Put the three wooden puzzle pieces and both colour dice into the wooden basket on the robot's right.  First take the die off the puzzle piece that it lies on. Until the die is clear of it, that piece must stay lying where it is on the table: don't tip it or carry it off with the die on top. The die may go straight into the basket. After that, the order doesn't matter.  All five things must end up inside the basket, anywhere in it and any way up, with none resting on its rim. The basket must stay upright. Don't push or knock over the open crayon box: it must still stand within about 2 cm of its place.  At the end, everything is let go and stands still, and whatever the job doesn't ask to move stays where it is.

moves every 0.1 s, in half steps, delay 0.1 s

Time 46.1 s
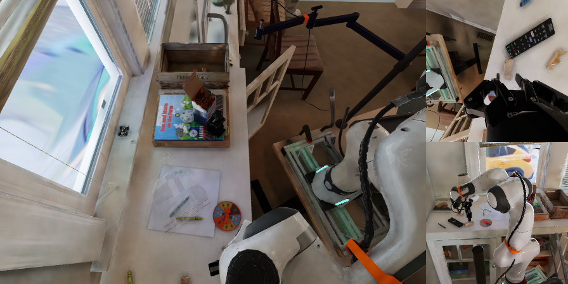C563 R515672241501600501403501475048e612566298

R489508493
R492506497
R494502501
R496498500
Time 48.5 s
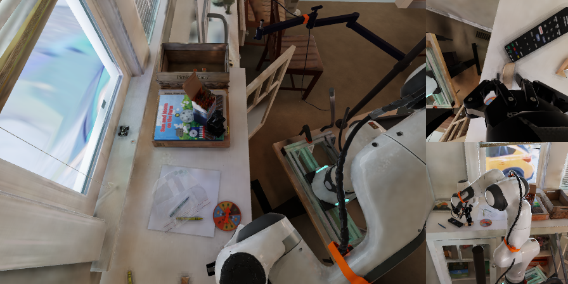C563 R513684240502600501403502475048e606568296

R502504504498500504460
R502504504498500504460
R502502504498500502460
R504500504500500502466
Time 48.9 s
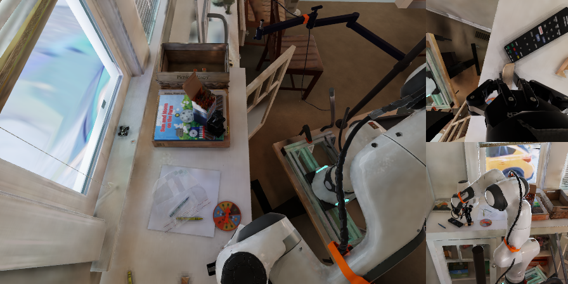C563 R513684240501600501403501475031e606568296

R504496504500500502474
R504496504500500502474
R503482506500500500474
R503468506
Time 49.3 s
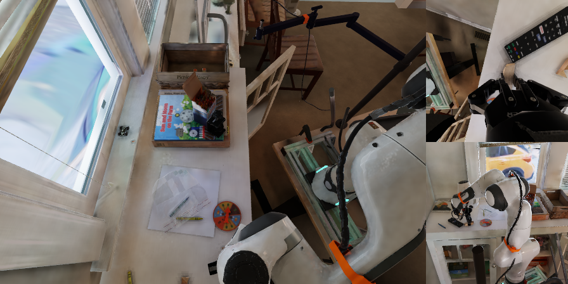C563 R513684240500600500403500475026e607567297

R503434522
R507402539
R510374567500502498490
R512356589
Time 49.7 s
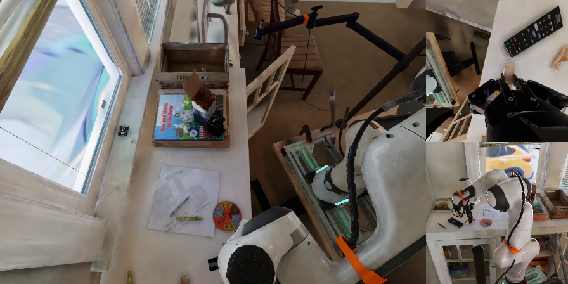C563 R513677244498600501403499477026e611566299

R515356609496500498490
R518364621494500499490
R521380628494500499490
R522394634494500499490
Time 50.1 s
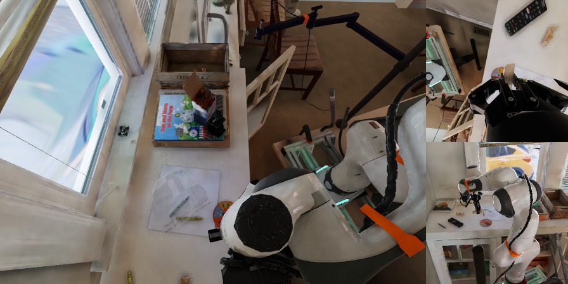C563 R513654264496600502402496481026e626564305

R524410638492500499490
R525420642492500499490
R523428646494500501490
R522432651494500501490
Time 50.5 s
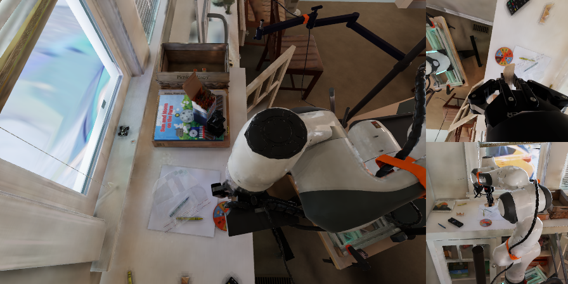C563 R515640287494600500401494485026e637565309

R520436653496500500490
R516440657496500500490
R511444660498500502490
R505446663498498502490
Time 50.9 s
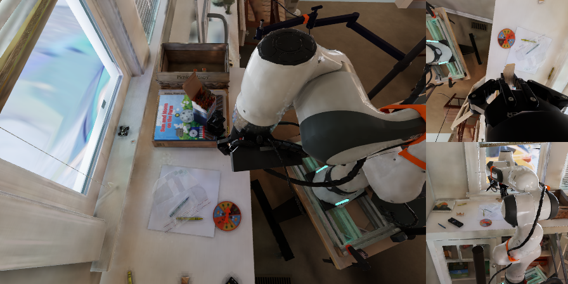C563 R517633309491600498401491488026e643566311

R499452665498498502490
R495458666498500500490
R488468669500500500490
R480476670500500498490
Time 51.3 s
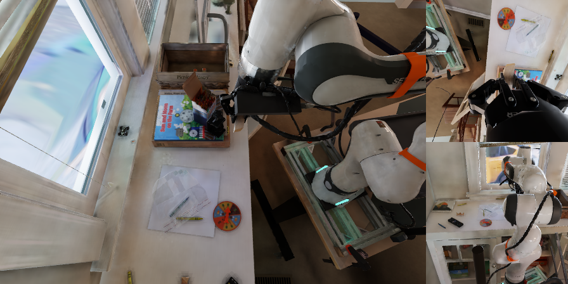C563 R518627334487599497401486492026e645566313

R468488671500500498490
R458496674500500498490
R446506673500500498490
R434512673498500500490
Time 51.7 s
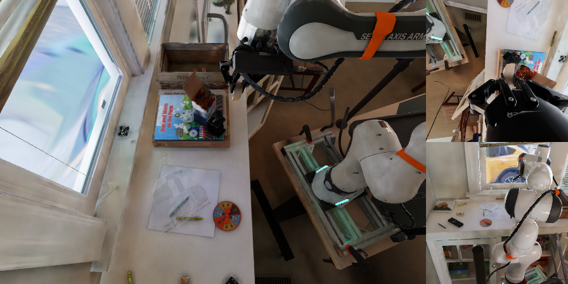C563 R518626360485599497401485496026e638565315

R419520669496500502490
R409526668498500502490
R398536663498500502490
R390542662500500500490
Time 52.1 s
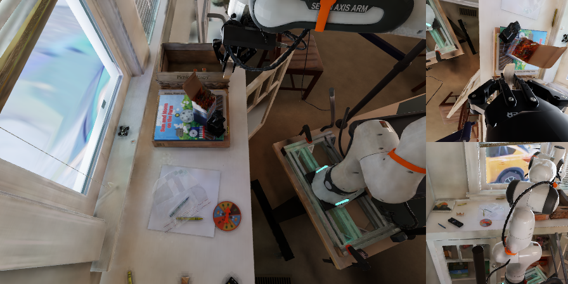C563 R510630387482598495402482500026e619566319

R379554655500498500490
R373564652500498500490
R365580641
R364594629500496498490
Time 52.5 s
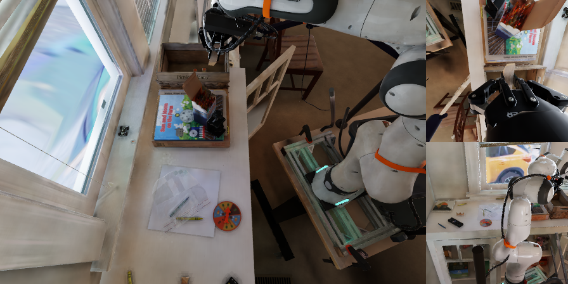C563 R497638408479598495402479505026e596573326

R365612602500494498490
R364626578498492498490
R377634547498490498490
R386636527498490500490
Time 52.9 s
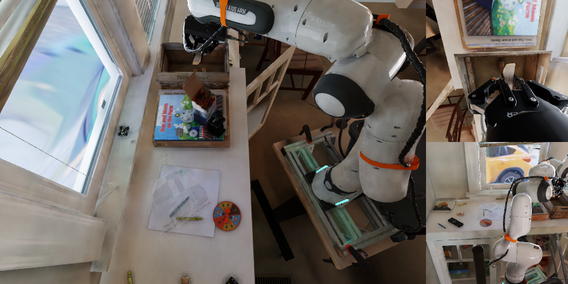C563 R483652421479598496402480507026e579585334

R405626511498490500490
R418614502496492502490
R435594498496492504490
R447578496496494504490
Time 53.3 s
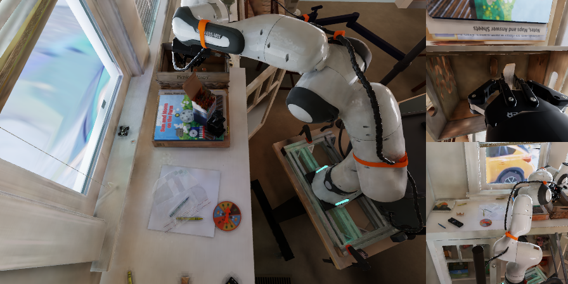C563 R471672422481598496402482505026e568597339

R461558496496494504490
R467542496495496505490
R473526497495496505490
R475518497495496505490
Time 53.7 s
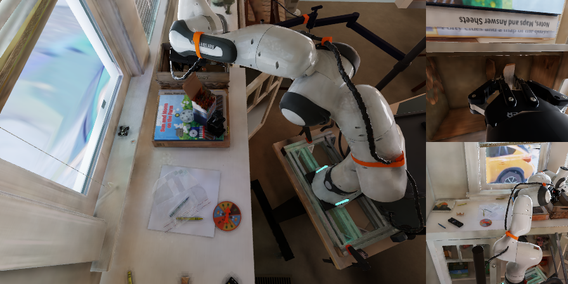C563 R469678422482598497402482505026e566601339

R477514497495496505490
R477514497495496505490
R477516497495496505490
R482516498496496504490
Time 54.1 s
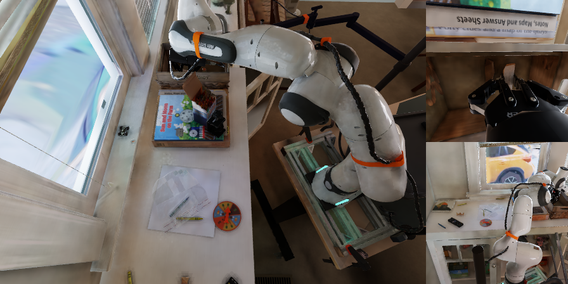C563 R467679422480598496402480505026e566602340

R488512499
R494506499
hold
hold
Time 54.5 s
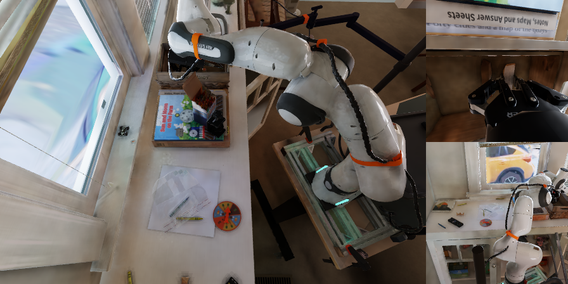C563 R466681422479598494402479504026e565603341

R502496498
R504498498
R504498498
R504500498
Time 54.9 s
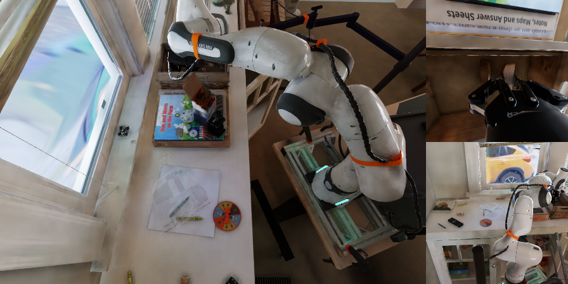C563 R465680422479598495402479503026e565604341

R504500498
R504500498
R504500498
R504500498
R504498498498500498514
R504498498498500498511
R504498498498500498511
R504498498
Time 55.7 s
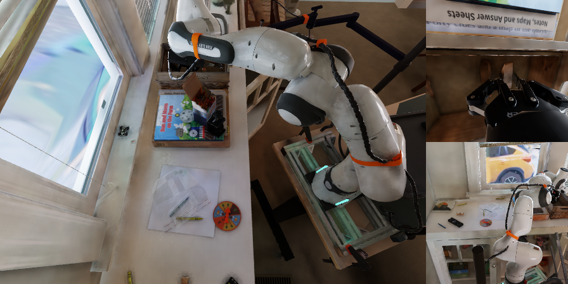C563 R466680422479598494402479503035e565604341

R506484497
R508470499
R517430494
R529396491
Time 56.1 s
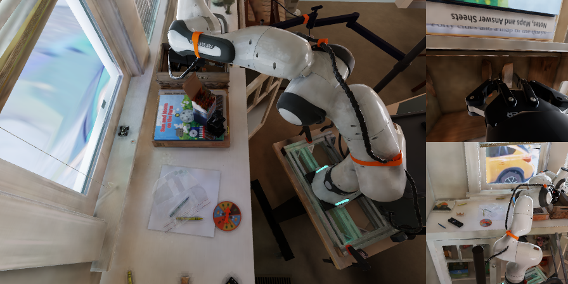C563 R466678421479598493402479503037e567601341

R552364478
R571346468
R595350451
R611364433503504494500
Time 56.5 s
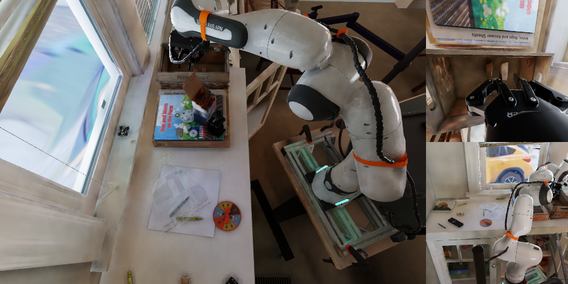C563 R471659419478597493403478502037e572594339

R626390411501504492507
R635408396501506492507
R639428379499506492505
R639440367499508494500
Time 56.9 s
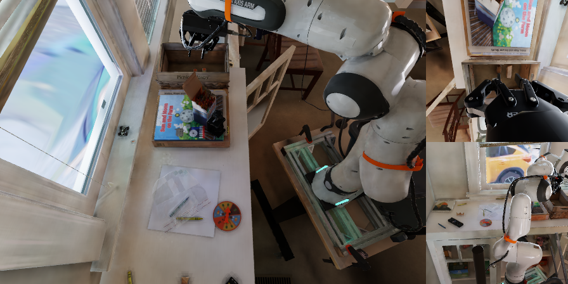C563 R488638408481598495402481501045e589577328

R630454354499508494500
R621462343500506496500
R599472331502506498500
R584480325502506500500
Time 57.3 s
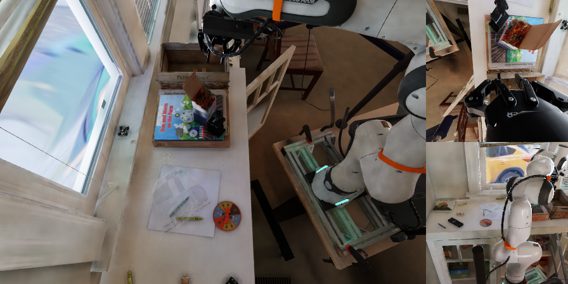C563 R505629387485599494401485502044e612567320

R564488321504506500500
R551494321504508498500
R536502325506508497500
R524508330505510495500
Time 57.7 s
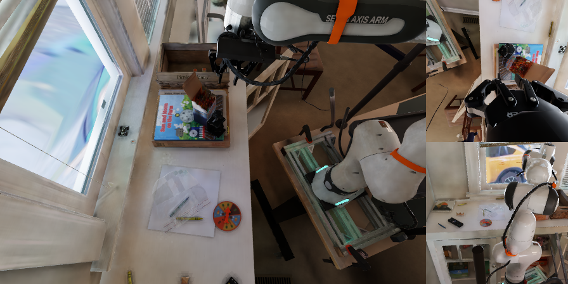C563 R512626362486599493401486502044e629565316

R511514334507510495500
R501518339507510495500
R490520342507510495500
R480522345507510495500
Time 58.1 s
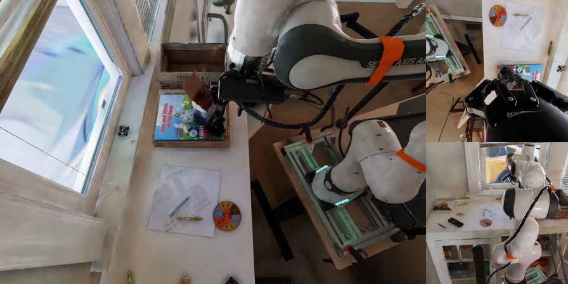C563 R513627333489599494401489503044e638565313

R468524347505510495500
R460524346504510496500
R448528345504510496500
R437530342502512498500
